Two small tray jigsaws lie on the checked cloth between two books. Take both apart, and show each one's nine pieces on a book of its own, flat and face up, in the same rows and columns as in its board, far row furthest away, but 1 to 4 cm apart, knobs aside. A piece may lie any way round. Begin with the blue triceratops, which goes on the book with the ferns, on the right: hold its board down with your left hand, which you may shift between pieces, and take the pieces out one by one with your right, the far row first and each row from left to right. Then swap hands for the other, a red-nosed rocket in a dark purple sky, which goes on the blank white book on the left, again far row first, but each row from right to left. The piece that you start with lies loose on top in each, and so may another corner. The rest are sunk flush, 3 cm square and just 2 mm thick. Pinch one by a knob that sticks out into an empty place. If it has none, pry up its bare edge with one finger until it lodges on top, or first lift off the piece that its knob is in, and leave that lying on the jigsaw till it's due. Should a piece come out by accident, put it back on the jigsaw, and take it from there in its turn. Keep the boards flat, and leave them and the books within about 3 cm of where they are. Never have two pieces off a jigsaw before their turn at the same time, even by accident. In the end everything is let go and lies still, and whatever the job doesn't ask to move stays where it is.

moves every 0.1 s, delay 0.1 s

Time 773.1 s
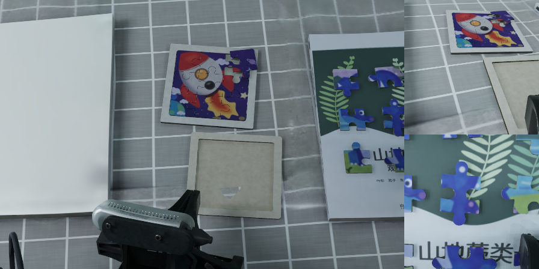C564 R567673331498596528600501504007 L494667312528539588596488475000

R501504501
R501504501
R501504501
R501503500
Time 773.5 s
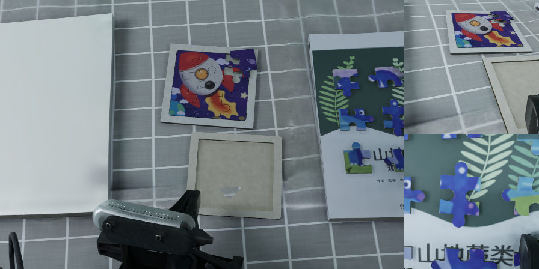C564 R567673332498596528600501504007 L494667312528539588596488474000

hold
hold
hold
hold
R499490503503500501508 L505494492497504495535
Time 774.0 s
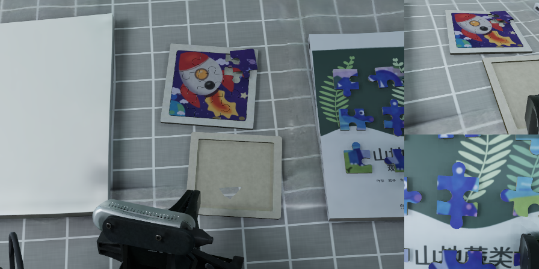C564 R567674332498596528600501504007 L494667312528539588596488474000

R499481506506500502508 L509488485493507490535
R499483505506500501505 L518490481488510487524
R499488504504500501500 L526497480484511487506
R499494502 L533501480482511487500
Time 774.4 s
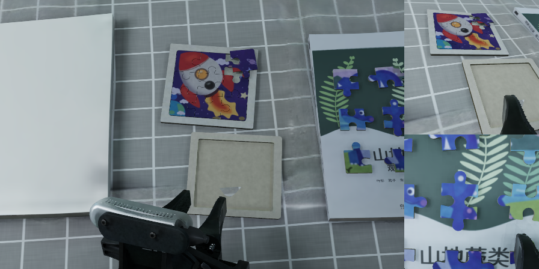C564 R567670333497595532600502504014 L499662308541542581591474467032

R499495501 L537501482480511487500
R499495501 L542497484479510487500
R499496501 L544495485479511488500
R499497501 L545493487479511489500
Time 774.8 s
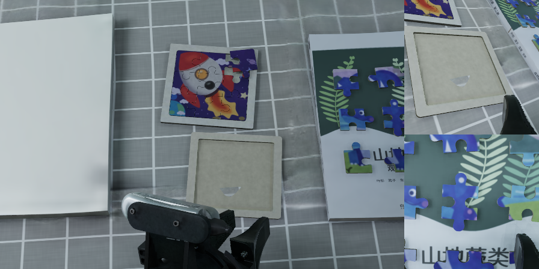C564 R567670333497594533600502504014 L511662303556551566582455465032

R499498500 L545492488479512491500
L531494491485509494500
R497488505506498500500 L530492495484509497500
R495478510512497500500 L533489499482510498500
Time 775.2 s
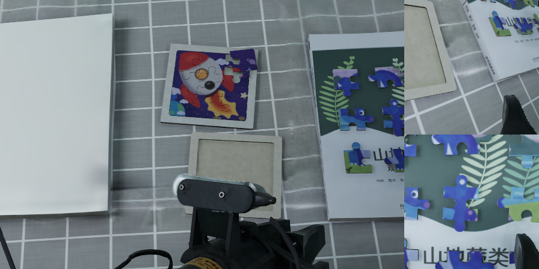C564 R567668333496594534600503503014 L523660300566557548574442466032

R490475515517494500500 L531487511480510504500
R486478518519492500500 L524489521480508509500
R482485518518490500500 L508497530484504515500
R480489516517490500500 L495504534487501518500
